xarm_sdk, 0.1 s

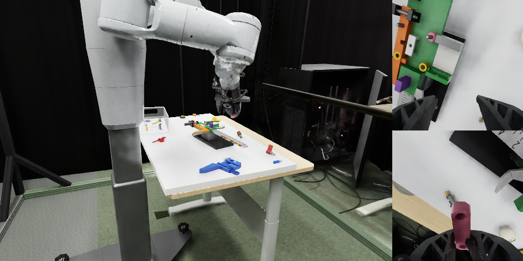R 473 89 132, 33 31 -89, -73 69 -3, 14. L 456 176 126, -22 -14 -97, 83 49 -26, 40. Camera -75 -883 422, 33 89 -32, 94 -35 0
right.set_servo_cartesian([473.3, 89.1, 132.4, -178.1, 26.5, -132.6])
right.set_gripper_position(149)
left.set_servo_cartesian([455.7, 175.9, 125.6, -164.9, 0.3, 120.3])
left.set_gripper_position(428)

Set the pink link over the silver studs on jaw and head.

right.set_servo_cartesian([411.8, 147.5, 131.8, -179.2, 26.7, -150.7])
right.set_gripper_position(0)
left.set_servo_cartesian([455.5, 175.6, 125.5, -164.8, 0.1, 120.2])
left.set_gripper_position(435)
